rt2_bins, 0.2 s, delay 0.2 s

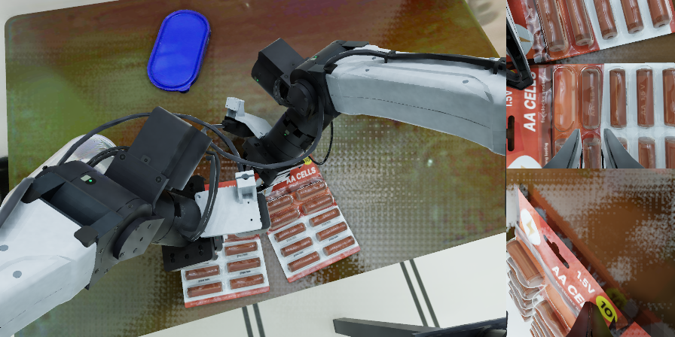R 281 9 13, -39 60 -70, 36 -60 -71, 0. L 216 55 54, 0 -45 -89, -100 -5 2, 16. Camera 118 51 547, 34 -11 -93, -15 -99 6

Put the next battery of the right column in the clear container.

0 128 128 128 128 128 128 255 128 121 117 128 128 128 213
